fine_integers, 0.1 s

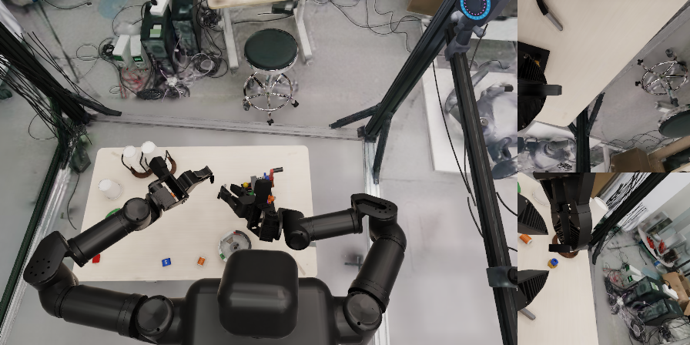R 408 112 247, 66 62 -42, 34 -75 -57, 37. L 482 193 218, 58 -48 -66, 32 -61 72, 12. Camera 48 -5 1288, 38 0 -93, 0 -100 -1
40818,11163,24746,-21812,-851,-10460,3656,48152,19265,21765,22576,7115,5803,1164

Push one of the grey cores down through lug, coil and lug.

41109,12746,24064,-21092,-709,-11359,3680,47750,19812,22270,21676,7971,5672,0
